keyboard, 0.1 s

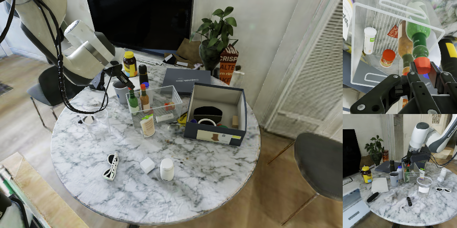R -183 540 743, 40 87 27, -57 1 82, 24. Camera 731, 1 70 72, 100 -2 0

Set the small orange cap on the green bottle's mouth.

> x23
